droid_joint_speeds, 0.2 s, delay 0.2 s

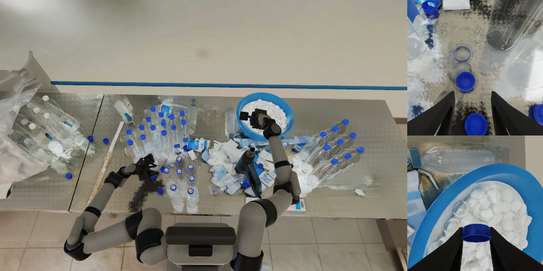R joints -36 37 -17 -80 -27 11 -62, 650 -277 157, 51 21 -84, 86 -15 49, 28. L joints 26 80 20 -126 37 13 -53, 394 236 59, 26 -71 -65, -93 -37 3, 39. Camera -90 3 1229, 51 -1 -86, 1 -100 2

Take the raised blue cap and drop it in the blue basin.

[-0.11, -0.17, 0.00, 0.34, -0.21, -0.07, 0.00, 0.81, -0.18, -0.07, -0.28, 0.06, -0.16, 0.00, 0.04, 0.56]
